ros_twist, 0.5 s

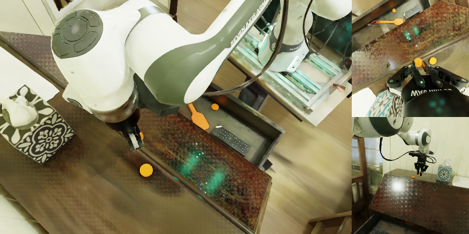R 686 15 298, -6 3 -100, 28 96 1, 30. Camera 767 258 885, -29 -33 -90, -76 65 0

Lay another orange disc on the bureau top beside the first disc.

twist: {linear: {x: 0.019, y: 0.005, z: -0.045}, angular: {x: 0.00, y: 0.00, z: 0.00}}
gripper: {position: 0.000}
